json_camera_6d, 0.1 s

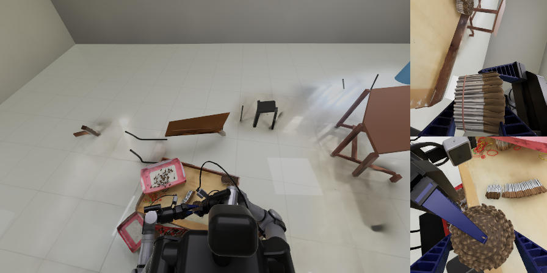R -44 442 1047, -67 39 63, 47 -43 77, 80. L -51 452 1055, 91 -8 41, 20 -79 -58, 46. Camera 1302, -1 -64 -77
{"right": {"position": [-0.044, 0.442, 1.047], "rotation": [-0.569, -0.815, -0.107, 0.470, -0.429, 0.771], "gripper": 0.080}, "left": {"position": [-0.051, 0.452, 1.055], "rotation": [-0.371, -0.610, 0.700, 0.198, -0.789, -0.582], "gripper": 0.046}}

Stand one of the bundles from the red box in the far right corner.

{"right": {"position": [-0.047, 0.445, 1.049], "rotation": [-0.570, -0.815, -0.106, 0.470, -0.429, 0.771], "gripper": 0.080}, "left": {"position": [-0.051, 0.453, 1.055], "rotation": [-0.372, -0.609, 0.701, 0.198, -0.789, -0.581], "gripper": 0.000}}
